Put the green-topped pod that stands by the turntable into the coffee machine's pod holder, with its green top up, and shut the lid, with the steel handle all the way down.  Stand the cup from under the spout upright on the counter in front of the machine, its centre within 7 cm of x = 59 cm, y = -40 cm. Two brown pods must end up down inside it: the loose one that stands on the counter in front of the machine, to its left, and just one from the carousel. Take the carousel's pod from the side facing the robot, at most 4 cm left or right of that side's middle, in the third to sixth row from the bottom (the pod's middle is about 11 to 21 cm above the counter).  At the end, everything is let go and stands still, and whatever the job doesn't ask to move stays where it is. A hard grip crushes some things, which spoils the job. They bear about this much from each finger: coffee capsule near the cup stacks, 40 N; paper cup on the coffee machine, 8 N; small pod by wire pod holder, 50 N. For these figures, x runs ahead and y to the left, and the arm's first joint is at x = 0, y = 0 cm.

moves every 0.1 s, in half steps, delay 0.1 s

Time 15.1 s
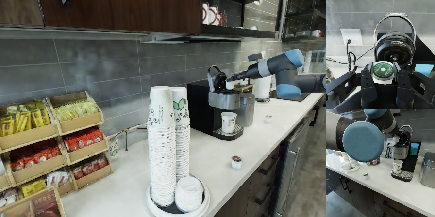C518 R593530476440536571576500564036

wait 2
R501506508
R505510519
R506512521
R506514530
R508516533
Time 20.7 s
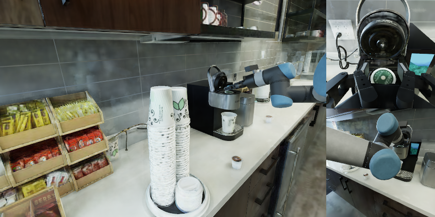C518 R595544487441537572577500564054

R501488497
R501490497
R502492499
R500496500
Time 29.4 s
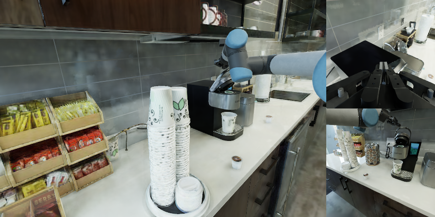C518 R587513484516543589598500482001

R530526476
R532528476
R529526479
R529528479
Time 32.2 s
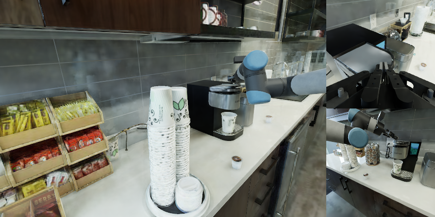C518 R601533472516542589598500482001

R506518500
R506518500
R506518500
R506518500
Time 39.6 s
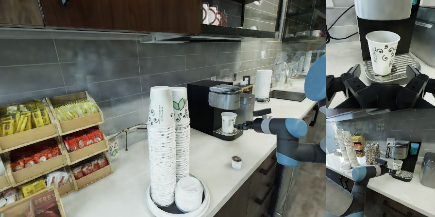C518 R606592464463531588592500539085

hold
R491506529
R469526590
R440548647
R430556659
R441546626
R458532583
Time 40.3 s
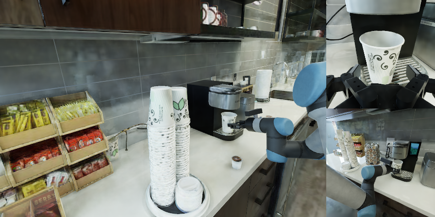C518 R601596477463531588592500539085

R476518545
R487508522
R493504511
R498502505
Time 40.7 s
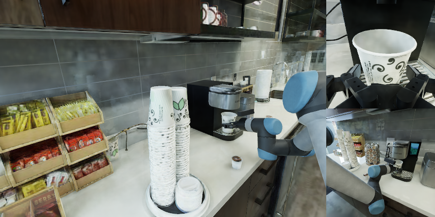C518 R597599485463531588592500539085

hold
hold
hold
hold
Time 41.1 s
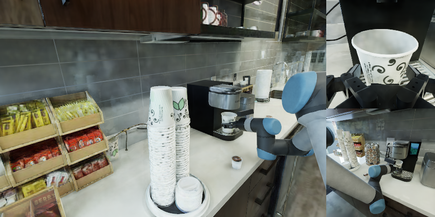C518 R596600485463531588592500539085

R499498498500500500492
R499496498500500500492
R499496498500500500492
R499494498
R499482498
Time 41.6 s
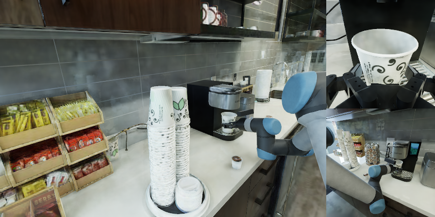C518 R596600485463531588592500539078

R499470498
R499460498
R499452498
R499448498
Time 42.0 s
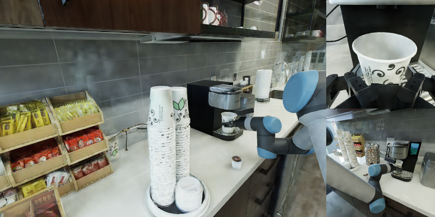C518 R596597485463531587592500539077

R499446498
R499458498
R500468500
R500478500
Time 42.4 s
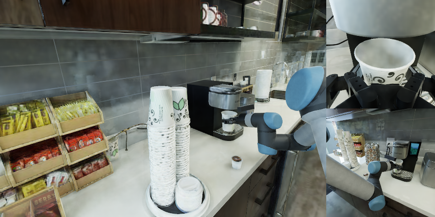C518 R596593485463532587592500539077

R500484500
R500486500
R500488500
R500490500
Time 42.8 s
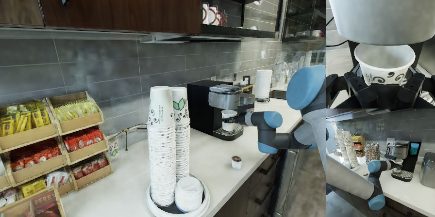C518 R596591485463532587592500539077

R500492500
R500496500
hold
hold
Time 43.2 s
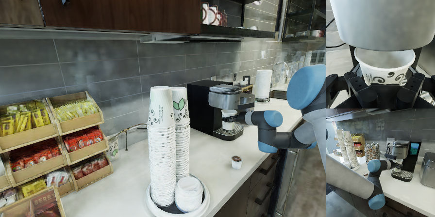C518 R596590485463531588592500539077

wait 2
R526506490
R590512465
R663520428
R721524388
R687520400
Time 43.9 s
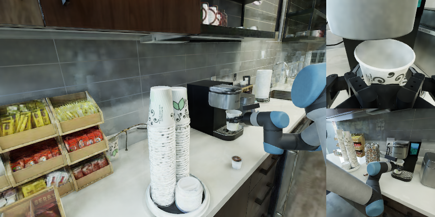C518 R605591482463531588592500539077

R684516385
R644510399
R600506423
R563504450
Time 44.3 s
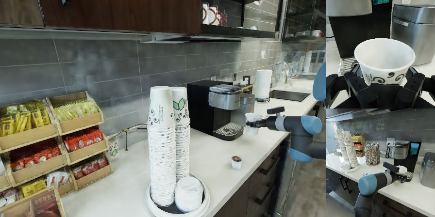C518 R628593469463531588592500539077

R534502471
R515502484
R507502491
R502502495
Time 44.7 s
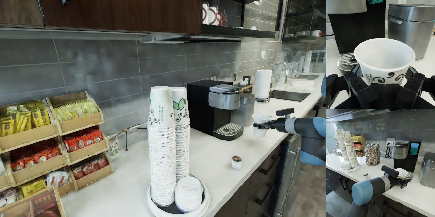C518 R634593465463531588592500539077

R501502497
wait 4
R501530502
R501586502
R500614500
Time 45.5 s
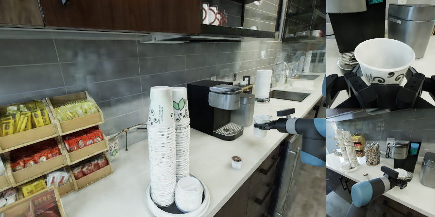C518 R634594464463531588592500539077

R500604500
R500576500
R500546500
R500526500
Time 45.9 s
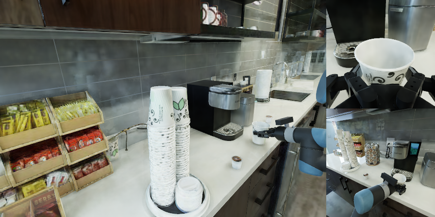C518 R634605464463531588592500539077

R500514500
R500510500
R501506502
R501504502
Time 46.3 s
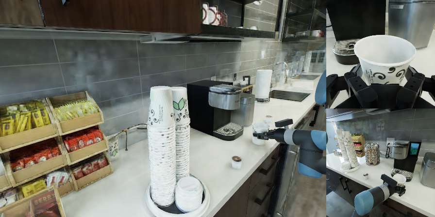C518 R634607464463531588592500539077

hold
hold
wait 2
R500496500500500500508
R500496500500500500508
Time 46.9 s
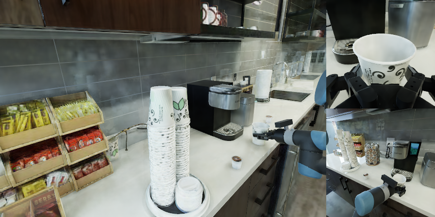C518 R634608464463531588592500539077

R499496498500500500508
R499494498500500500508
R499494498
R499496498
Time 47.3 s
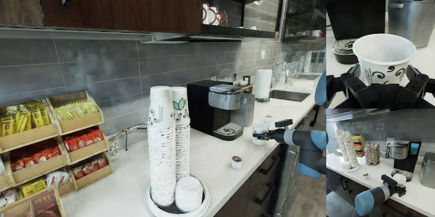C518 R634608464463531588592500539085

hold
hold
hold
R508482476
R526442418
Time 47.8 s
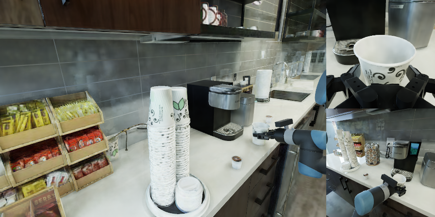C518 R634607464463531588592500539085

R533406361
R531400344
R522422373
R512450415
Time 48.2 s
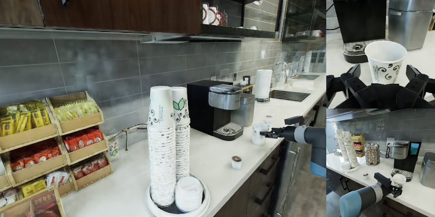C518 R638598451463531588592500539085

R505474454
R503488478
R502496493
R501502502
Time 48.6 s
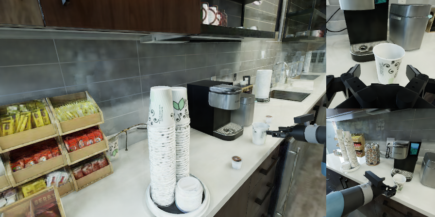C518 R639593442463531588592500539085

R500504506
R499506509
R499506509
R499506509
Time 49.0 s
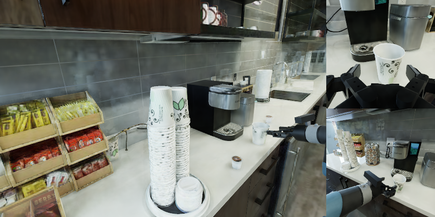C518 R639593442463531588592500539085

R500504506
R499502504
hold
hold
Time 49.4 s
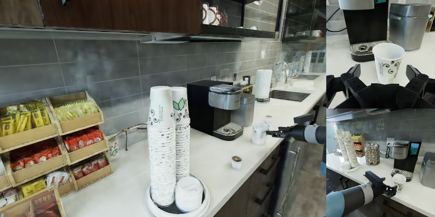C518 R639594443463531588592500539085

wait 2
R489498500
R458496502498496501500
R410492509496492499500
R351486511493488498500
R292478507490484497500
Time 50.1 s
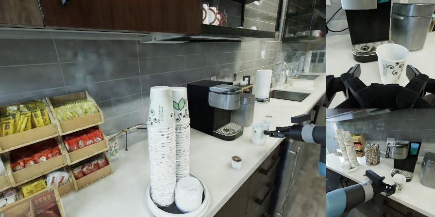C518 R634594444462532587592501540085

R241470496488480496500
R287472492490484495500
R259466475490480495500
R236460453492478495500
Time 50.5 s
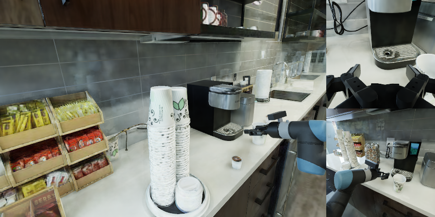C518 R608591445456537582589501546085

R287466458494482496500
R262460435494482496500
R249454412494480494500
R300460423496484495500
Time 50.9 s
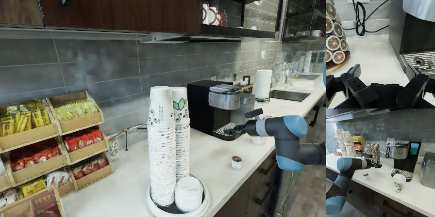C518 R579588439451540577584501553085

R289456404496484495500
R295454391499484496500
R300452381499484496500
R322454386499486496500
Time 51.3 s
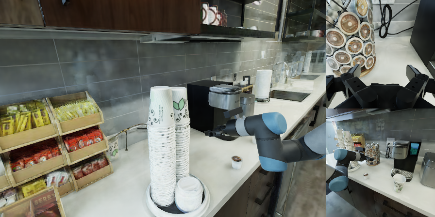C518 R553583428446543573581501559085

R363462405499488498500
R412472434499492498500
R450482461
R475488479
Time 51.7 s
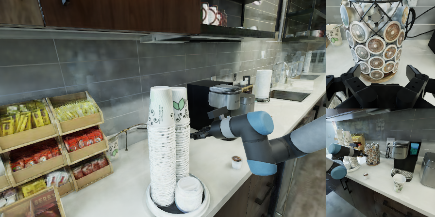C518 R535579417443544569577500563085

R488492490
R494492496
R497494499
R500494500
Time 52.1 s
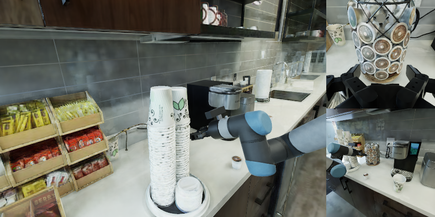C518 R533578415443544569577500564085

R500496500
hold
hold
hold
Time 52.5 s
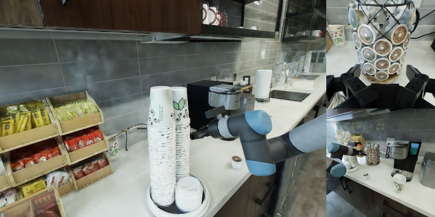C518 R533578415443544569577500564085

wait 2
R493502509500500500467
R485504518500500500467
R484504521500500500467
R479506525
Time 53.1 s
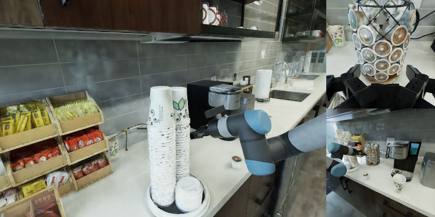C518 R532577416443544569577500564080

R476508528500500500476
R475510526500500500491
R475510526
R477510525
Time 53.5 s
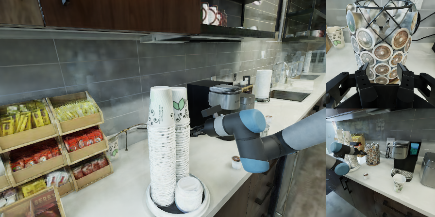C518 R530577419442543569577500564051

R479510525
R480508522
R482510519
R483510519
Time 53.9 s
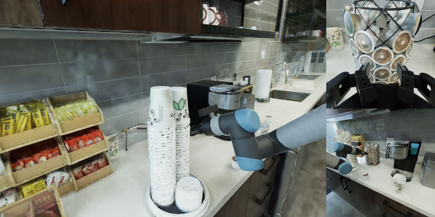C518 R527578422442543569577500564051

R485510516
R486510516
R488508515
R490508512
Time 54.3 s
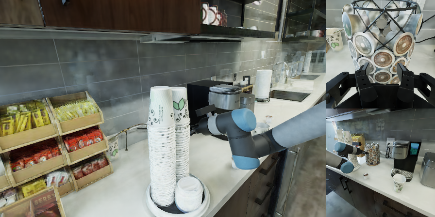C518 R525578424442543569577500564051

R491508510
R491508510
R491508510
R493508509
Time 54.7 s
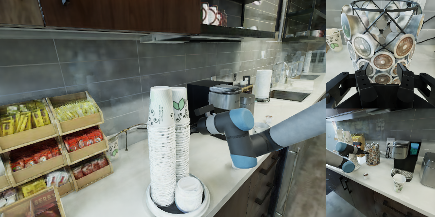C518 R524578425442543569577500564051

R492508507
R494508506
R494508506
R494510506
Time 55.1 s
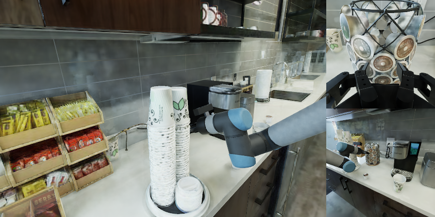C518 R523578426442543569577500564051

R494510506
R494510506
R492508507
R492508507
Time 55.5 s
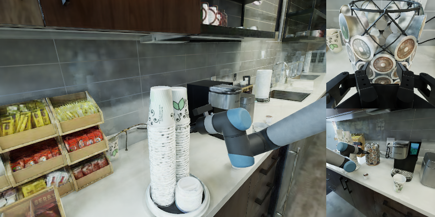C518 R523578426442543569577500564051

R492508507
R494508506
R496508506
R497508503
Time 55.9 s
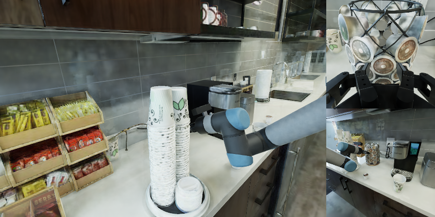C518 R522578427442543569577500564051

R499508503
R498508501
R498506501
hold
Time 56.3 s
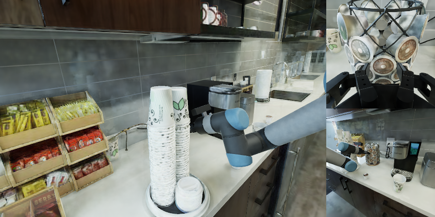C518 R522579428442544569577500564051

hold
hold
hold
hold
R502496499500500500479
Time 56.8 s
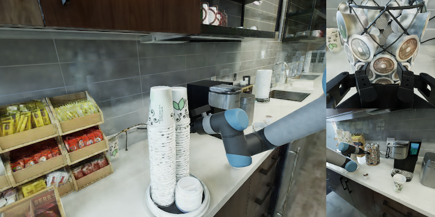C518 R521580428443544569577500564051

R502496499500500500479
R502496499500500500479
R502494499
R502494499500500500488
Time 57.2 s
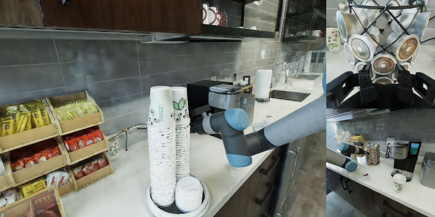C518 R522580428443544569577500564036

R500496500500500500494
R500498500500500500494
R500498500500500500494
R510494492497500499490
